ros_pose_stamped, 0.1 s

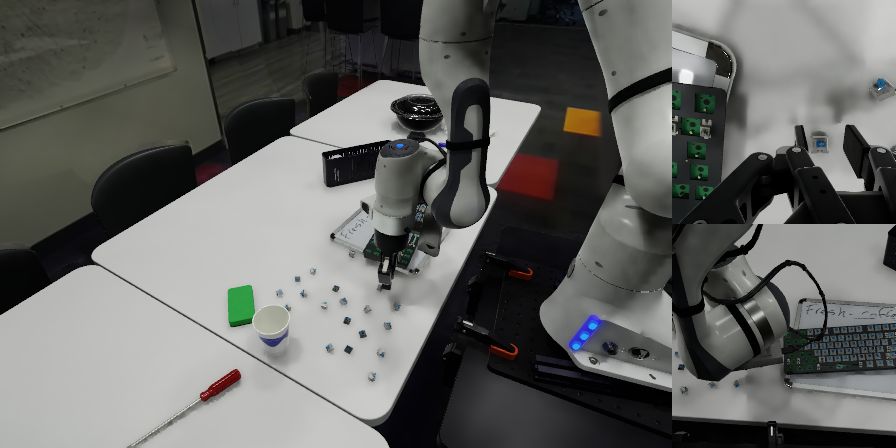R 376 -38 39, -1 1 -100, -21 98 1, 34. Camera 154 567 689, 41 -68 -60, -87 -50 -2
pose: {position: {x: 0.3757, y: -0.0383, z: 0.0387}, orientation: {x: 0.105, y: -0.994, z: -0.003, w: 0.005}}
gripper: {position: 0.0343}

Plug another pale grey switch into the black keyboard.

pose: {position: {x: 0.3797, y: -0.0356, z: 0.0318}, orientation: {x: 0.111, y: -0.994, z: -0.001, w: 0.001}}
gripper: {position: 0.0342}
